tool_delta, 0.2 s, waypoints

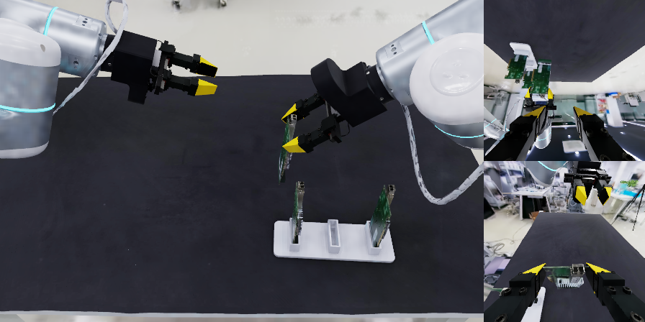R 74 498 518, -76 64 6, 4 -5 100, 63. L -71 428 592, 93 36 3, -3 0 100, 44. Camera 696, -2 74 67, 100 3 0

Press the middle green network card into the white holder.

R478478479497489498484 L493513485499500500507
